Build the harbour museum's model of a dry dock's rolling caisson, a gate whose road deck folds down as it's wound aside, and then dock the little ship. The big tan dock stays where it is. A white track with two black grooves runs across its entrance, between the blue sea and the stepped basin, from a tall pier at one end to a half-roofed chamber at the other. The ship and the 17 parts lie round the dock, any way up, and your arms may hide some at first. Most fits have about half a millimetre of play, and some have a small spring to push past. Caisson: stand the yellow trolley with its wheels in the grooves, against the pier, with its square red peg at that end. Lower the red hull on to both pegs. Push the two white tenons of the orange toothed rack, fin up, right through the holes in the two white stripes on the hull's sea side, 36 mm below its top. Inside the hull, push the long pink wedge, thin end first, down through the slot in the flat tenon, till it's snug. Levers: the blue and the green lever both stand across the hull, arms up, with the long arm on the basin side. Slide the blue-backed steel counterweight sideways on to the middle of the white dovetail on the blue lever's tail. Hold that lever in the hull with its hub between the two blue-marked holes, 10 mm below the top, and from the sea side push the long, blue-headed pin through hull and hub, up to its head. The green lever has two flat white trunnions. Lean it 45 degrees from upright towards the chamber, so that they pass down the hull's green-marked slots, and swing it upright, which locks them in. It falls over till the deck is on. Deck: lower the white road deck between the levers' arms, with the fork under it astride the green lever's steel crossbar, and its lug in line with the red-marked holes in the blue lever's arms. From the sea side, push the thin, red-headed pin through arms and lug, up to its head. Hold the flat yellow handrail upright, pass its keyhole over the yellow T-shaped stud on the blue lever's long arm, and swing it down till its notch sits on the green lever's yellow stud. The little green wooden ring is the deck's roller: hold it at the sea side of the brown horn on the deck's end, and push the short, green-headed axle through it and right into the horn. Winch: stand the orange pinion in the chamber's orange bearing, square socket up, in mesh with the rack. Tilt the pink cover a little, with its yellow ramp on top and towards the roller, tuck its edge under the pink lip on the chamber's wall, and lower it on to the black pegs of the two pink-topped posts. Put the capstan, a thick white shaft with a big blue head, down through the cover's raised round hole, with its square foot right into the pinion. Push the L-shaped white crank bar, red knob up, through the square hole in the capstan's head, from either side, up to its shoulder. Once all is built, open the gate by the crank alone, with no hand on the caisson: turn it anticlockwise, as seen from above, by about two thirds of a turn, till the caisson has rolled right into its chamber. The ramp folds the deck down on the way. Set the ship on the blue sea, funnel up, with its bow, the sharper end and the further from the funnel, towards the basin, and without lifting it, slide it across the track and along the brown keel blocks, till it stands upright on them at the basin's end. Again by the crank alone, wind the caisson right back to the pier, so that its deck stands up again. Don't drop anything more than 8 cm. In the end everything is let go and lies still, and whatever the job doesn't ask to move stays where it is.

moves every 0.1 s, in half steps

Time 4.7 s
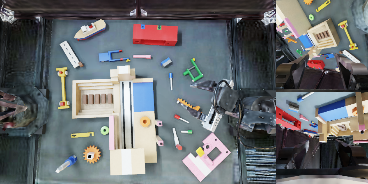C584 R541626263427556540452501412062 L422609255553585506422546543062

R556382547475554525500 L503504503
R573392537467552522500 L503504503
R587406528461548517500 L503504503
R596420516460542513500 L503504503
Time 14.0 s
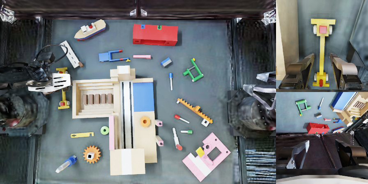C584 R575602268444570544419463455062 L421673273501600500401501487035

R497492503
R497492503
R497492503
R497492503
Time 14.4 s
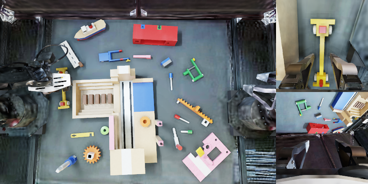C584 R575602268444570544419463455062 L421673273500600500401500487035

R497492503
R497492503
R499492503
R499492503
R496492501 L500498500500500500465
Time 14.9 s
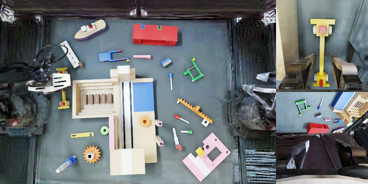C584 R575602268444570544419463455062 L421673273500600500401500487028

R496492501 L500500500500500500465
R499492503 L500500500500500500480
R499492503 L501498502502500499492
R497492503 L500500500500500500492
R496492501 L501498502500500500492
R496492501
R498492501
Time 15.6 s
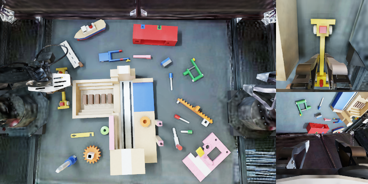C584 R575602268444570544419463455062 L420673273500600500401500488010

R496492501
R497492503
R497492503
R497492503
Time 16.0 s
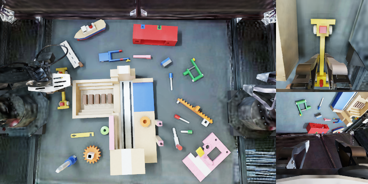C584 R575602268444570544419463455062 L420673273500600500401500488010

R496492501
R499492503
R496492501
R497492503
R499492503
R498492501
R498492501
R496492501
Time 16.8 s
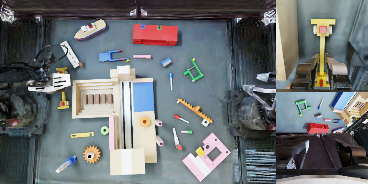C584 R575602268444570544419463455062 L420673273500600500401500488010

R497492503
R497492503
R497492503
R497492503
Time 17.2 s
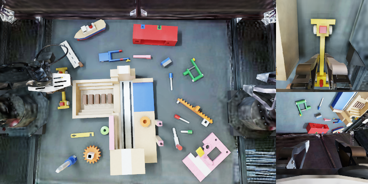C584 R575602268444570544419463455062 L421673273500600500401500488010

R497492503
R497492503
R496492501
R498492501
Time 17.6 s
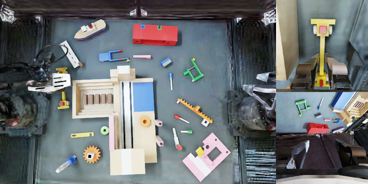C584 R575602268444570544419463455062 L421673273500600500401500488010

R498492501 L500484500
R497492503 L500468500
R497492503 L503458503
R497492503 L506456504502502499492
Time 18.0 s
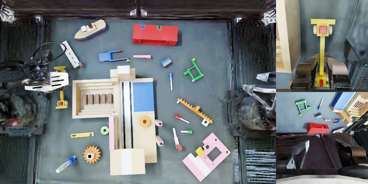C584 R575602268444570544419463455062 L421668273501600500401501488010

R499494503 L515466514502512499492
R496492501 L522476520502522499492
R496492501 L523474518504532501492
R497492503 L520466510506536500492
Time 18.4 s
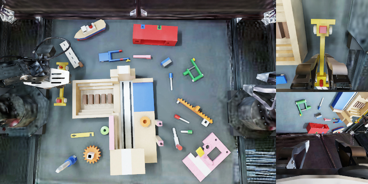C584 R575602268444570544419463455062 L424662276501600502400501502010

R497492503 L522458503508540499492
R497492503 L525454498508544499492
R498492501 L530452496508544497492
R498492501 L534452495508544497492
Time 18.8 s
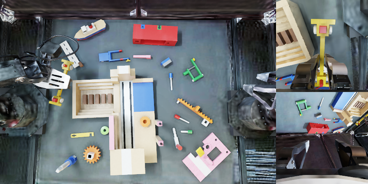C584 R575602268444570544419463455062 L428654276503600506404501527010

R496492501 L539456497508544497492
R497492503 L544460498508546497492
R497492503 L546462499505544496492
R497492503 L550462498505544496492
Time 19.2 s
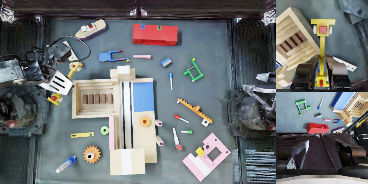C584 R575602268444570544419463455062 L435647275507599508415501552010

R499494503 L550464498505542496492
R497492503 L551462495507544496492
R497492503 L549464494505544496492
R496492501 L550464492506544498492
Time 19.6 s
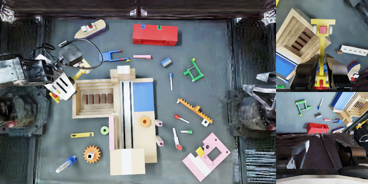C584 R575602268444570544419463455062 L443641275511599509432500573010

R499492503 L550468492506544498492
R499492503 L549470490506544498492
R496492501 L548474492506544498492
R496492501 L550476492506544498492
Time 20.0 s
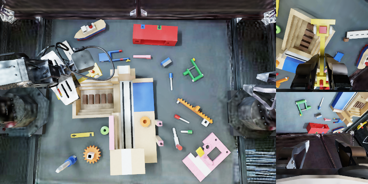C584 R575602268444570544419463455062 L450636274514599510454498589010

R496492501 L551482489504544499492
R496492501 L551484489504544499492
R497492503 L549486488504540499492
R497494503 L542488488504534499492
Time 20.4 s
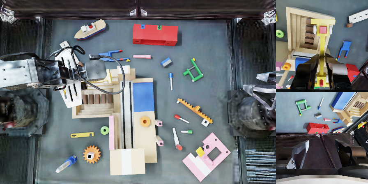C584 R575602268444570544419463455062 L458634272516598509479495598010

R496492501 L537488490501528497492
R498492501 L525492492501518497492
R499492503 L521492493501514497492
R496492501 L520492491501514497492
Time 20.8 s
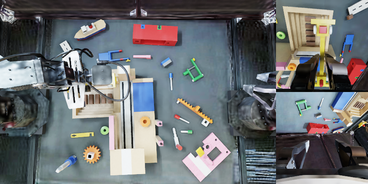C584 R575602268444570544419463455062 L461633272517598508490494599010

R497494503 L524490490501516497492
R497494503 L524492490501518497492
R497492503 L525492492501518497492
R499492503 L520492491501514497492
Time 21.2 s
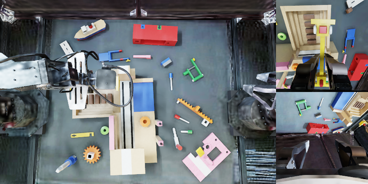C584 R575602268444570544419463455062 L464633271517598507499493600010

R499492503 L515492493501508497492
R497492503 L510494492
R497492503 L508494493
R496492501 L507494496
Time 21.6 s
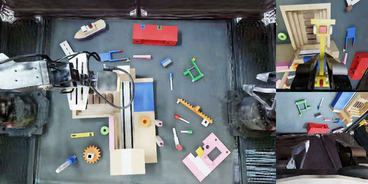C584 R575602268444570544419463455062 L465633271517598507501492600010

R498492501 L507494496
R498494501 L507494496
R497492503 L507494496
R497494503 L507494496
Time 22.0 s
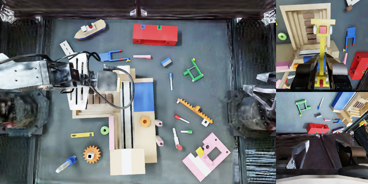C584 R575602267444570544419463455062 L465633271517598507501492600010

R497492503 L507494496
R497492503 L507494496
R499492503 L507494496
R498492501 L507494496
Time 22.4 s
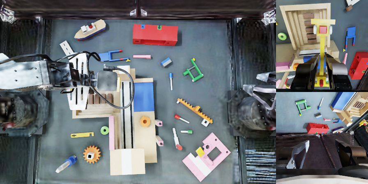C584 R575602268444570544419463455062 L465633271517598507501492600010

R499494503 L507494496
R496492501 L505494496
R497494503 L507494496
R496492501 L507496496
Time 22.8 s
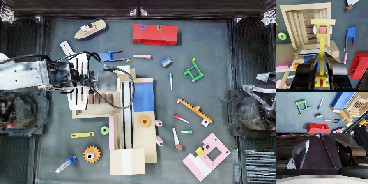C584 R575602268444570544419463455062 L465633270518598507502492600010

R497492503 L506496498
R497492503 L506496498
R499494503 L505496496
R499492503 L506496498
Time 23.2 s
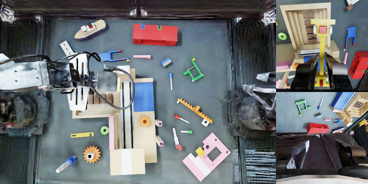C584 R575602268444570544419463455062 L465633270518598507502492600010

R496492501 L506496498
R496492501 L505496496
R496492501 L506496498
R496492501 L521492493501516497492
R497494503 L536490488504532499492
R497492503 L547488484506540498492
R498492501 L549488482504542499492
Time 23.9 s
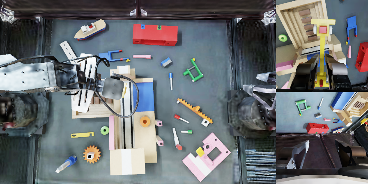C584 R575602268444570544419463455062 L470632269519598507520489597010

R499494503 L548488480503542497492
R497492503 L548490480503542497492
R497492503 L550488479505542496492
R496492501 L549488477505542496492
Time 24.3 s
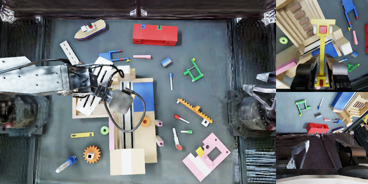C584 R575602268444570544419463455062 L478631266521598505546486588010

R499494503 L549488475505542496492
R499494503 L546490474505542496492
R497492503 L546492474505542496492
R497492503 L548490473505542496492
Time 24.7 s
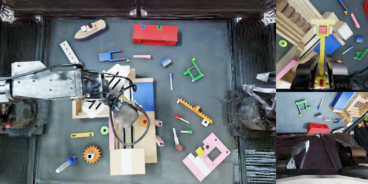C584 R575602268444570544419463455062 L486630263522597503567482572010

R496492501 L547490471505542496492
R498492501 L547490470504542494492
R498492501 L542494469505542496492
R497494503 L539496470506542498492
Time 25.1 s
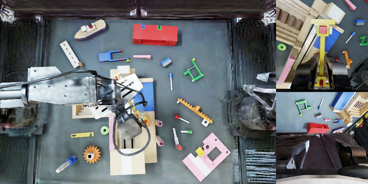C584 R575602268444570544419463455062 L492630259524597501582479553010

R497492503 L527506474505542503492
R497492503 L517514475504540505492
R497492503 L504526480503536509492
R496492501 L496530482504534511492
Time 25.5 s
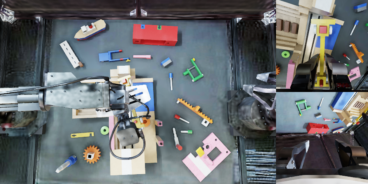C584 R575602268444570544419463455062 L495635256518598500595483527010

R498492501 L489532487503530514492
R498492501 L485534492503526516492
R497492503 L488520496501516510492
R497494503 L488518496501512508492
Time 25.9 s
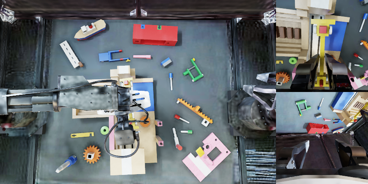C584 R575602268444570544419463455062 L493641256510599500599490513010

R497492503 L486518496501512508492
R496492501 L487516498501510508492
R496492501 L485516501501506508492
R496494501 L486514503500504506492
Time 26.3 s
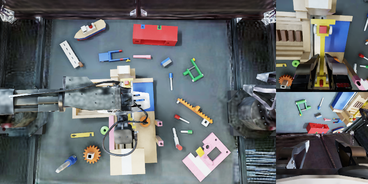C584 R575602268444570544419463455062 L492644256506600500600494508010

R497492503 L487514504500504506492
R497492503 L487514504500504506492
R496494501 L489510504
R499494503 L489508506499500504492
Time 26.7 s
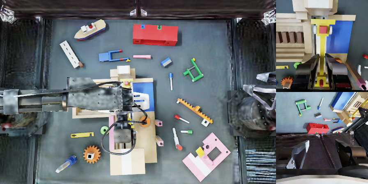C584 R575602268444570544419463455062 L491646256503600501600497505010

R499494503 L488510508500500506492
R499492503 L490506508
R497492503 L492502507
R497492503 L495498504
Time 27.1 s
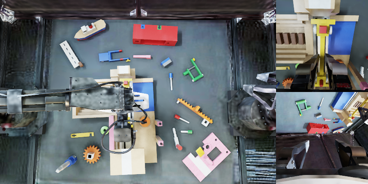C584 R575602268444570544419463455062 L490648257501600501600499504010

R496492501 L497496503
R497492503 L497496503
R499494503 L497496503
R496492501 L497496503
R497492503 L497496503
R499494503 L497496503
R499494503 L497496503
R499494503 L497496503
R497492503 L497496503
R496492501 L497496503
R496494501 L496496501
R499494503 L496510501
R499494503 L497524503
R499494503 L497534503497498499492
R497492503 L495538504
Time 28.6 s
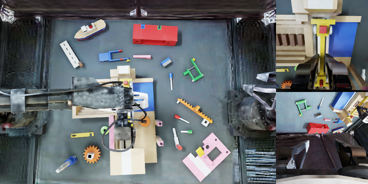C584 R575602268444570544419463455062 L490652257501600501600499505010

R497492503 L494540502
R496494501 L496540501498498501492
R498494501 L496540501
R498494501 L495540504497498503492
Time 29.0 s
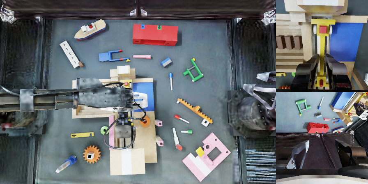C584 R575602268444570544419463455062 L490658258501600500600499505010

R498494501 L494540502
R498494501 L495538504
R496494501 L496526501
R496494501 L498522501
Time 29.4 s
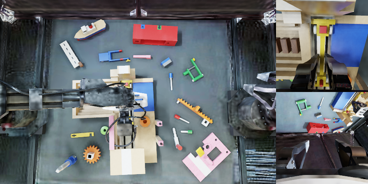C584 R575601268444570544419463455062 L490664258500600500600500505010

R496494501 L496520501
R498494501 L496520501
R498494501 L494518502
R496494501 L494518500
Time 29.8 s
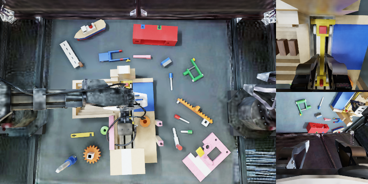C584 R575602268444570544419463455062 L490667258500600500600500505010

R496494501 L494518500
R496494501 L496514501
R496494501 L496512501
R496494501 L496508501
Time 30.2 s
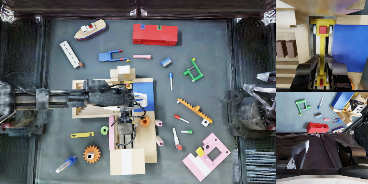C584 R575601268444570544419463455062 L490669258500600500600500505010

R498494501 L494504502
R498494501 L496502499
R498494501 L496502499
R496494501 L496502499
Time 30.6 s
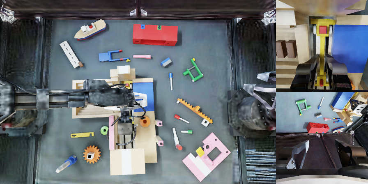C584 R575601268444570544419463455062 L490669258500600500600500505010

R496494501 L496502499
R496494501 L496502499
R498494501 L496502499
R498496501
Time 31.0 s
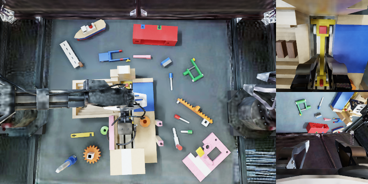C584 R575601268444570544419463455062 L490669258500600499600501506010

R498494501
R496494501
R496494501
R496494501
R496494499
R498496501
R496494501
R496494501
R498494501
R498494501
R496496501
R496494501
R498494501
R498496501
R498494501
R498494501
R498494501
R496494501
R496496501
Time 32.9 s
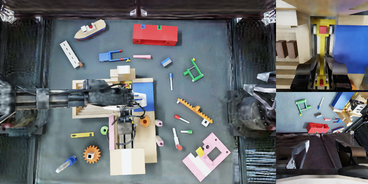C584 R575601268444570544419463455062 L489669258499600499600501506010

R496494501
R498494501
R498496501
R496496501
R496494501
R496494501
R496496501
R496496501 L500502500
R499494503
R498496501 L500504500
R498496501 L500504500
R498496501 L500506500
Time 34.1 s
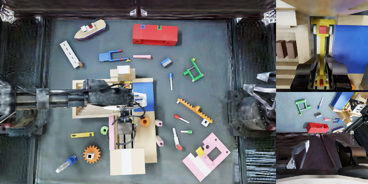C584 R575601268444570544419463455062 L490669258500600499600500506010

R496494501 L498506501
R496496501 L496508501
R496496501 L498510501
R496494501 L497510499
R498494501 L496512499
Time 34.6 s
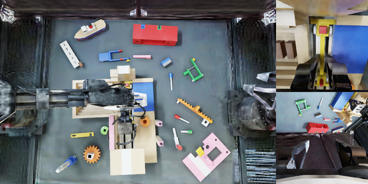C584 R575601268444570544419463455062 L490669258501600499600499506010

R498496501 L496514499
R498496501 L494514500
R496494501 L493514498
R496496501 L493516498
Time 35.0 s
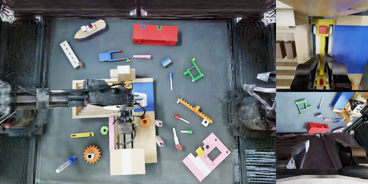C584 R575601268444570544419463455062 L490670258501600499600499506010

R496496501 L496516499
R498496501 L494514500
R498496501 L494514500
R498494501 L494514500
R498494501 L493514498
R496496501 L493514498
R496496501 L493514498
R496496501 L494512500
R498496501 L494512500
R498496501 L493514498
R498496501 L494512500
R498496501 L494512500
R498496501 L493514498
R496496501 L493514498
R496496501 L493514498
R496494501 L494512500
R498496501 L493514498
R498496501 L493514498
R498496501 L494514500
R498496501 L494516500
R498494501 L496514499501500502492
R496496501 L496514499
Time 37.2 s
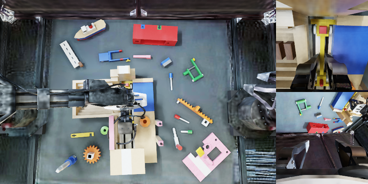C584 R575601268444570544419463455062 L490670259501600499600499506010

R496496501 L496514499
R496496501 L495512497
R498496501 L496512499
R498496501 L493512498
R498496501 L491512499
